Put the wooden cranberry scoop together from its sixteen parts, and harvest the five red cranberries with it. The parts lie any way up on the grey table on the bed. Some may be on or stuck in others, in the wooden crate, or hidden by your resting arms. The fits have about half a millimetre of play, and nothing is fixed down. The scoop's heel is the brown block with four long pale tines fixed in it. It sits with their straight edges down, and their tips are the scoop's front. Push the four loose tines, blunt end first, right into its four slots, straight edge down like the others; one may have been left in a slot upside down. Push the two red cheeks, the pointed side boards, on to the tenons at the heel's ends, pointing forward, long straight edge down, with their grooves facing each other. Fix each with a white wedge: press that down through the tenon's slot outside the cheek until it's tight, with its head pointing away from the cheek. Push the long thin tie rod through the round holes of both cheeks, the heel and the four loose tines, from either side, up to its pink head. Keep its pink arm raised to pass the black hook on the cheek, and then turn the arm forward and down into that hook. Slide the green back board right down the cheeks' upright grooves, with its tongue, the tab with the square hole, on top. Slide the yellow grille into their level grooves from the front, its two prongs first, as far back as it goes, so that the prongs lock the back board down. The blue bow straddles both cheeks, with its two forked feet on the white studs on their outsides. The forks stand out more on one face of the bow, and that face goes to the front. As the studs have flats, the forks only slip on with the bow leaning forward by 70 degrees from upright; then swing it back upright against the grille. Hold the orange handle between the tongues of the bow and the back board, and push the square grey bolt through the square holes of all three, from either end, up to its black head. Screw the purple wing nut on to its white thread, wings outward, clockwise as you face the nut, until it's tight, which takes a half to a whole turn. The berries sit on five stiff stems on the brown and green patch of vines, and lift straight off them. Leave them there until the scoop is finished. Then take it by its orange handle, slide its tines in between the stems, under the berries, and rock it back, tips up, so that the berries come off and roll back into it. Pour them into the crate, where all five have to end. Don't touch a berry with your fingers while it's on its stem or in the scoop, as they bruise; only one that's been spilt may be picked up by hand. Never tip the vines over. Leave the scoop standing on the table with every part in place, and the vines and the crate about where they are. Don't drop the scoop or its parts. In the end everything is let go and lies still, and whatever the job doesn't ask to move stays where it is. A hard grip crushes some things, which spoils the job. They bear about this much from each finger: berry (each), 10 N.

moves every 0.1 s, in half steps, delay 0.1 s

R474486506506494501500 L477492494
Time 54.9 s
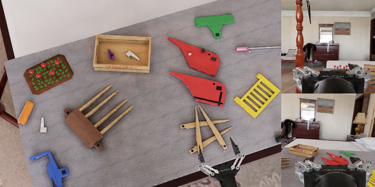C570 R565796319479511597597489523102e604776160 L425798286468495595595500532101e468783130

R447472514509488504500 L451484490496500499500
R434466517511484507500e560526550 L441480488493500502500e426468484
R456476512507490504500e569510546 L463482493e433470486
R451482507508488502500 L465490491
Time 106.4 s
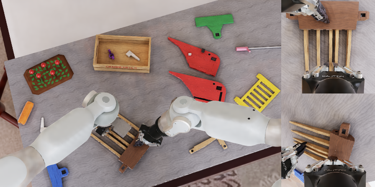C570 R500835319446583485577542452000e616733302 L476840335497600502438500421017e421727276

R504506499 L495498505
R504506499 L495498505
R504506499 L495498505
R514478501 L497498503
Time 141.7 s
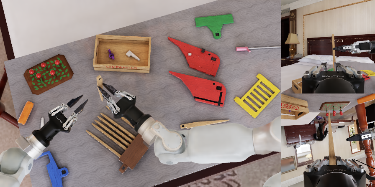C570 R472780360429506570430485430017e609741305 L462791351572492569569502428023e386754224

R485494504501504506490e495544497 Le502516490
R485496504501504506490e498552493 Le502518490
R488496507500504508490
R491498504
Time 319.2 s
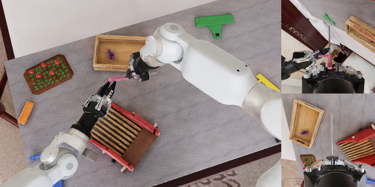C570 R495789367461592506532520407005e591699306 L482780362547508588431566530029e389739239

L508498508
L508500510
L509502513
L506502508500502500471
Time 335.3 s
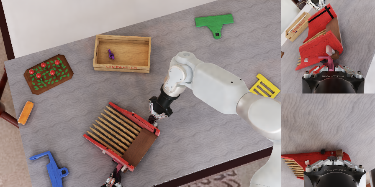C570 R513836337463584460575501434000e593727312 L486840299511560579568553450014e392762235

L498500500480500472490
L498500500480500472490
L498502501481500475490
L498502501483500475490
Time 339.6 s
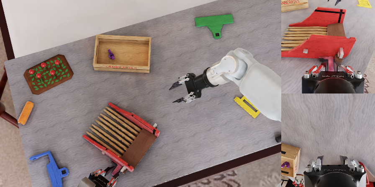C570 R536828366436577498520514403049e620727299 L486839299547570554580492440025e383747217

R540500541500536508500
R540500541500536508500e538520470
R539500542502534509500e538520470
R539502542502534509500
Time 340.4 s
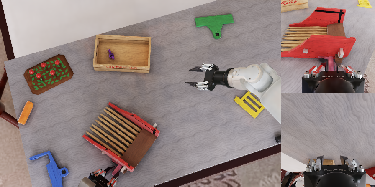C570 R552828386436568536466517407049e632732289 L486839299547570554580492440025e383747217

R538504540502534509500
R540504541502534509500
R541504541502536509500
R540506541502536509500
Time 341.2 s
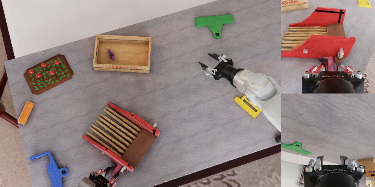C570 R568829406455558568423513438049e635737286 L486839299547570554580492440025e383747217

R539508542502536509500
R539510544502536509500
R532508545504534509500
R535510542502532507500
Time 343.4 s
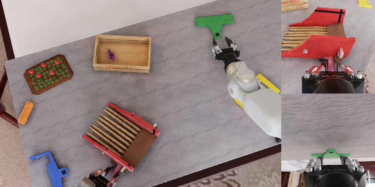C570 R584837431490552585401502487049e623750295 L486839299547570554580492440025e383747217

R501524539
R505518528
R503514519
R503506511498500500460
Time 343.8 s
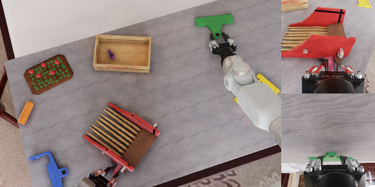C570 R584840437491552585401503488049e616753299 L486839299547570554580492440025e383747217

R503502503498500500460
R504500501500500500462
R502500500500500500471
R502500500500502500471
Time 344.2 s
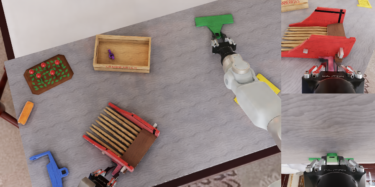C570 R584841438491552585401503487030e615754300 L486839299547570554580492440025e383747217

R502500500500502500471
R498486500
R498474500
R501444502
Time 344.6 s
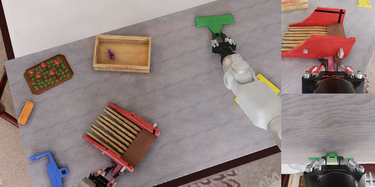C570 R583839437491552585401502488030e616752299 L486839299547570554580492440025e383747217

R503426503
R501446504
R500480502
hold
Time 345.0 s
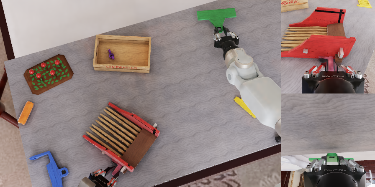C570 R583829438491552585401502488030e619748298 L486839299547570554580492440025e383747217

R504500499
R504500499
hold
hold
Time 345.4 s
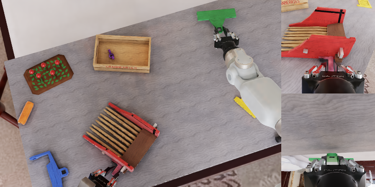C570 R584829438491552585401503488030e620747298 L486839299547570554580492440025e383747217

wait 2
R460474496498498516490
R419450495496498532490
R410442497498498533490
R421454495498498526490
R434464492496500524490
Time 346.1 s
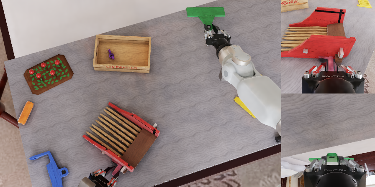C570 R569821436480552583402482488030e620746298 L486839299547570554580492440025e383747217

R458472496498500516490
R442464492497498522490
R419450486494500534490
R399434484494498540490e501512496
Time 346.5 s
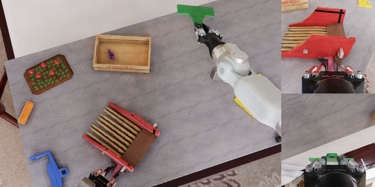C570 R557814434471550581407464489030e621746298 L486839299547570554580492440025e383747217

R400434480494498540490e501516496
R407440475491500539490
R410440472489500536490
R410434472491498537490
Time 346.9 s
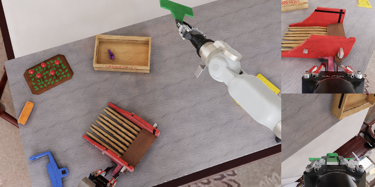C570 R538801430458545578421439492030e621748297 L486839299547570554580492440025e383747217

R409434469491498537490
R414436465487500536490
R416436463487500536490
R421436462487500536490e494524499
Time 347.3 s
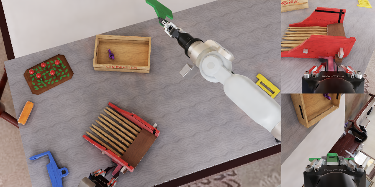C570 R521787423447539575440420499030e620749297 L486839299547570554580492440025e383747217

R426440459483502535490e492526498
R430440456481502535490
R433440455483502535490
R439444454481504535490
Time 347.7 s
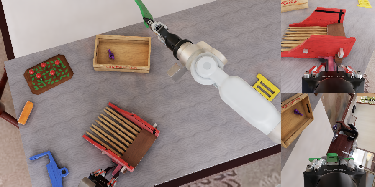C570 R509775415440534572462408511030e619752297 L486839299547570554580492440025e383747217

R440452450480502532490
R444452449478504530490
R451456449476506529490
R454460445476504529490
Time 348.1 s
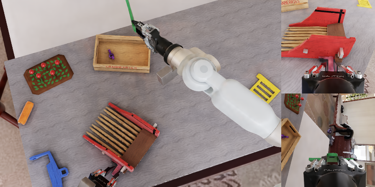C570 R499766406435532569484406529030e618755297 L486839299547570554580492440025e383747217

R458468444475506527490e488528499
R464474444473508524490e485528501
R463476440472506524490
R473486440470508522490
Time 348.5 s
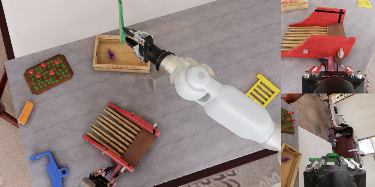C570 R492762395434534566503412548030e616759297 L486839299547570554580492440025e383747217

R478490439471510520490
R481498436469510517490
R484502432469510517490
R490510432470512513490
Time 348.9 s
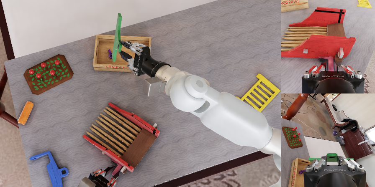C570 R488762381433540562519428567030e616755298 L486839299547570554580492440025e383747217

R507516436470514505490e544304505
R518520434468518505490e528336496
R523524431468518503490e517376490
R514514452482510500490
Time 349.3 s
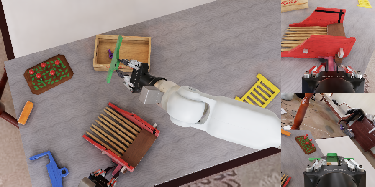C570 R490768368438552559531447579030e622731298 L486839299547570554580492440025e383747217

R510514457484508500490
R515526446475512502490e502450490
R512520451482508500490e502454490
R514516452484508498490
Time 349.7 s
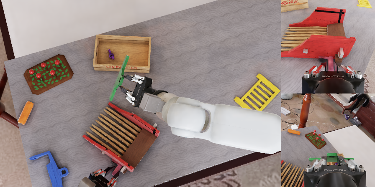C570 R492772358441560555536459584030e623720296 L486839299547570554580492440025e383747217

R518526443478512499490
R516526442478510499490
R520524445480510497490
R522526444480510497490
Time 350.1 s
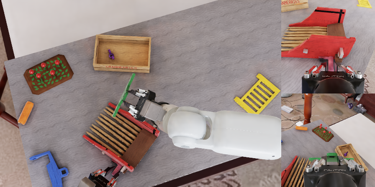C570 R496778346446569549544473586030e623715294 L486839299547570554580492440025e383747217

R521528439480510497490
R525530440480510497490e503470488
R525528438481510495490e501462486
R528526443481510493490
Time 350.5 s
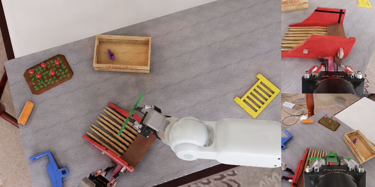C570 R502785333452577541550486585030e624711293 L486839299547570554580492440025e383747217

R513516462488504497490
R515518463488506497490
R521522456484508496490e497462489
R519522455486506497490e493456486
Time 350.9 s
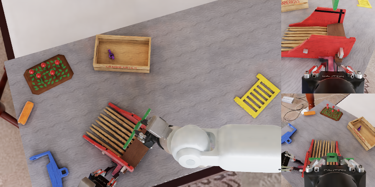C570 R505789323455583534554494584030e625708291 L486839299547570554580492440025e383747217

R518516469491506496490
R509512480495504497490
R503514488
R502520490498500500490e488476499
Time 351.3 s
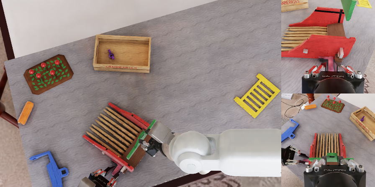C570 R508792319458585533557497582030e624702289 L486839299547570554580492440025e383747217

R504522493e484470498
R505516497
R501514496499500498490
R501514494
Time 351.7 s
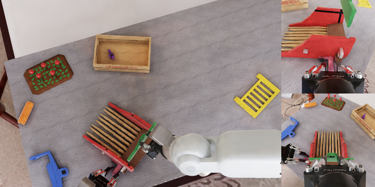C570 R508796318458585531557498582030e622699289 L486839299547570554580492440025e383747217

R503516497e485478501
R502514499e484474498
R502506499
hold
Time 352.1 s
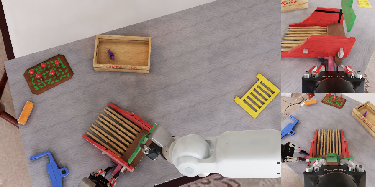C570 R509798317459586531557498582030e621697289 L486839299547570554580492440025e383747217

hold
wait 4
R498500493
R497502489
R498500491
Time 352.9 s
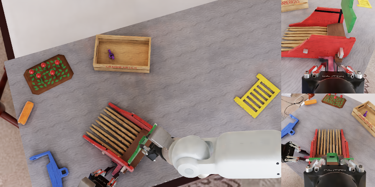C570 R508798316459586531557498582030e620696289 L486839299547570554580492440025e383747217

hold
hold
hold
R498508500500500502490
R500514500
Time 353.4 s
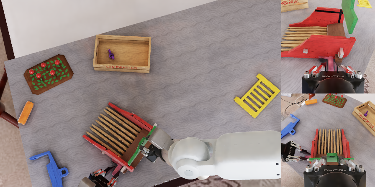C570 R508798316458585531557498582030e620697290 L486839299547570554580492440025e383747217

R502514499
R500512498
R500514498e487486501
R502518499e485484503
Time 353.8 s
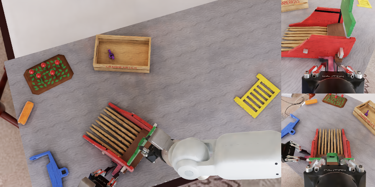C570 R508801316458585531557499582030e619697290 L486839299547570554580492440025e383747217

R504516501
R502510500
R500506498
hold
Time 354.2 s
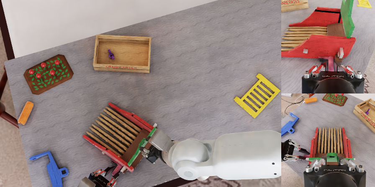C570 R508803316458585531557498582030e618696291 L486839299547570554580492440025e383747217

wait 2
R500518500
R500532500
R500534498
R502530499
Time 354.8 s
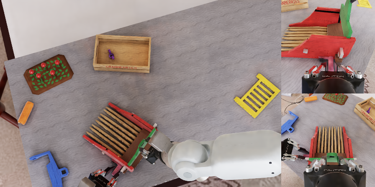C570 R508807316458585531557498582030e617697293 L486839299547570554580492440025e383747217

R502524499
R500514500
R500512500
R500514500
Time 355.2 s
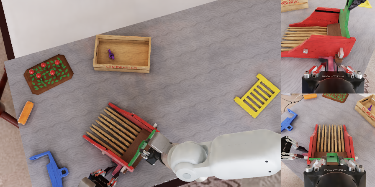C570 R508811316458585531557498582030e615699294 L486839299547570554580492440025e383747217

R502518500
R502518500
R500516500
R500510500
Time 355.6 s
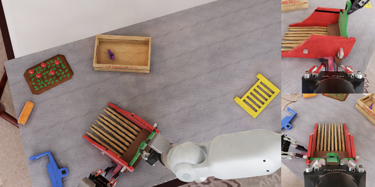C570 R508814316458585531557498582030e615700296 L486839299547570554580492440025e383747217

hold
hold
hold
R502500500500500500514
R502500500500500500513
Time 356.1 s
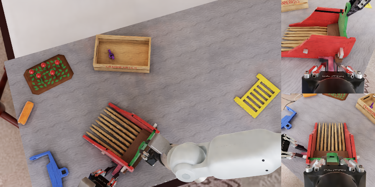C570 R508814316458585531557498582030e614701296 L486839299547570554580492440025e383747217

R500500500500500500511
hold
hold
hold
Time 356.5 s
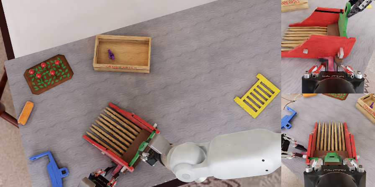C570 R508814316458585531557498582041e616700294 L486839299547570554580492440025e383747217

hold
R513474491
R525448481
R542454498499502498500
R555470518495502495500
R556482524494504492500
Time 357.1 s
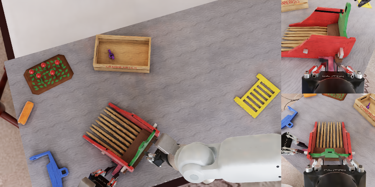C570 R517807314460587528557499582041e623699288 L486839299547570554580492440025e383747217

R556490532496504493500
R560500533494504492500
R567504539492506492500e518482469
R543502527495504495500e497466479
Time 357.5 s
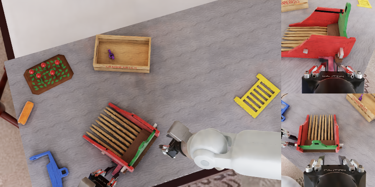C570 R529807320466591524558501581041e630699281 L486839299547570554580492440025e383747217

R546502530496502493519
R556506530494502490519
R566508541494506490513e494472484
R541506526495504495500e480456489
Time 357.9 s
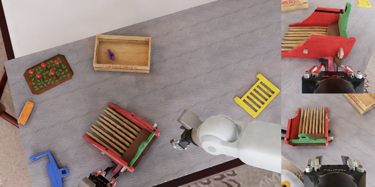C570 R539808325471594520559501580059e631694278 L486839299547570554580492440025e383747217

R546504530496504491500
R558508531492502490500
R567510539492504490500e466452496
R546504530498504493500e464454497
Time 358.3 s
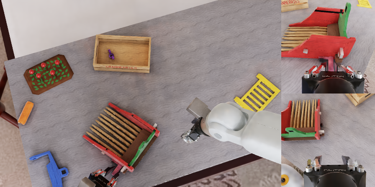C570 R549810330477596515561502579060e627688277 L486839299547570554580492440025e383747217

R546504530498502491500
R558510531492502490500
R567512537492504490500
R547508526496504493500e461470509
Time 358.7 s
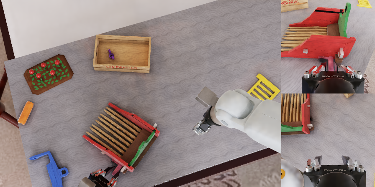C570 R560812336483598511562502579060e621682277 L486839299547570554580492440025e383747217

R547508526496504493500e456470512
R558510531492502490500
R569514539493504488500
R545510525496502491500e456484518
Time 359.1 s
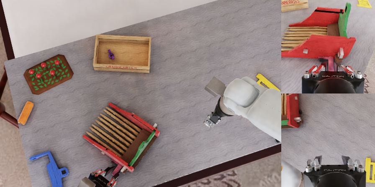C570 R571814341489599506563502577060e614679280 L486839299547570554580492440025e383747217

R546510524496502493500e448480520
R559512529492502490500
R571516538493504488500
R545510525496504493500e453496524
